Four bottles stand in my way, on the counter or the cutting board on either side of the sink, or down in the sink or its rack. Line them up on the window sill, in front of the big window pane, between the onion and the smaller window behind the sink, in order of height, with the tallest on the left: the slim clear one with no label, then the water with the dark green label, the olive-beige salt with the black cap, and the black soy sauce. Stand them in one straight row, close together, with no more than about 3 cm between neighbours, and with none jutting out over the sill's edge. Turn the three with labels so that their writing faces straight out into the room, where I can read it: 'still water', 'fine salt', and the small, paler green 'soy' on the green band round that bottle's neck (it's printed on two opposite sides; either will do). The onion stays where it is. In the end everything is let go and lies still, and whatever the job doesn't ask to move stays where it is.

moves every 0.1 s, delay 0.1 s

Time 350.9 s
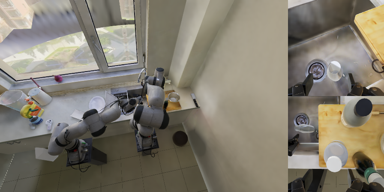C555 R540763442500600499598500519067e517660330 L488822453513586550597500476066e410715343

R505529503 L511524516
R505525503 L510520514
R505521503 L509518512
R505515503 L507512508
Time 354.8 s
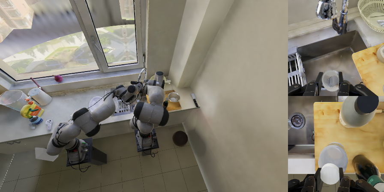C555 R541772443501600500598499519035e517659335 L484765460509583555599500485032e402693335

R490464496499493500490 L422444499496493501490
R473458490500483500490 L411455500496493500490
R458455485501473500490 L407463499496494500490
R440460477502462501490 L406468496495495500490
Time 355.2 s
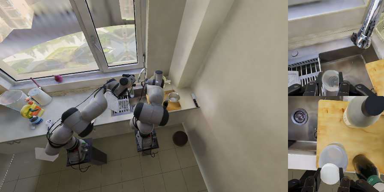C555 R536768442501600498595499532035e518660332 L460745465502582557600500496032e392681329

R429466470502455501490 L408471495495496500490
R424474464503451501490 L410473494495497500490
R423478461503450501490 L411475495495497499490
R425481460503449502490 L421483495494498499490
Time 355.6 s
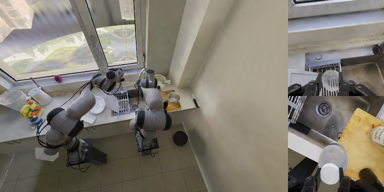C555 R518764437502600497574501568035e522662324 L435733468497582557600500505032e382671325

R426481460503449502490 L430491495494499499490
R427481461502449502490 L443498495495500500490
R426482462502449502490 L452501496496501500490
R425482462501449503490 L446501499497500501490
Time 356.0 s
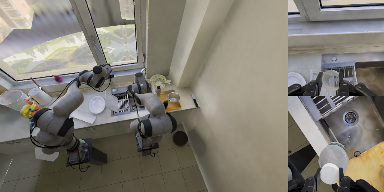C555 R492763427503600499522500598035e531667319 L410724469495584554599498513032e370664322

R425482462501449503490 L436499502498499502490
R425482462500449503490 L422499505498498502490
R426482462500449503490 L414500506498497502490
R426483464499449503490 L410504507498497501490
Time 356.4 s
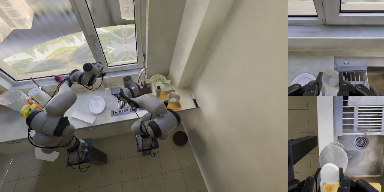C555 R469763417503600501468500595035e538667325 L386720472491584554598499519032e365662321

R425483468499450503490 L411506507498497500490
R422483474499450503490 L412508508498497500490
R419484478499450502490 L414508509499497500490
R417485481499449502490 L415508511499497500490
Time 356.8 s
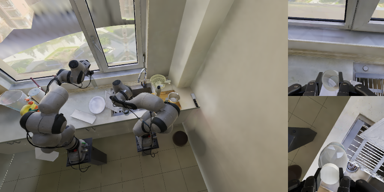C555 R448763408501600502424500565035e538664335 L355719474486585551596499528032e360660321

R416486484498449501490 L414507513500497501490
R415487488498450501490 L411506515501496501490
R414487491498450501490 L410505516501496502490
R415488495498452501490 L409505518500497502490
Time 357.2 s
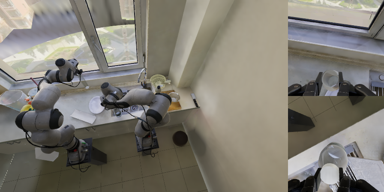C555 R425763403501600503401500517035e526659348 L326719476483585549593498536032e353659326

R417488498497454501490 L410503521500497502490
R424489499497458501490 L411501529500498501490
R430490500497462501490 L413501537501498501490
R440491500498469502490 L422502550
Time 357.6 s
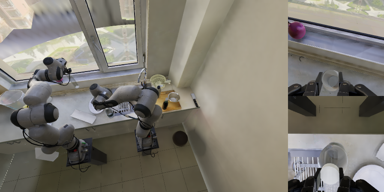C555 R404766403502600502404502471035e508657355 L297718479477585547590501544032e340658333

R449491499498474502490 L430503562501500499490
R460492497497481502490 L446505571
R469491496497485503490 L458506575500502497490
R476492495497490503490 L470507572500503496490
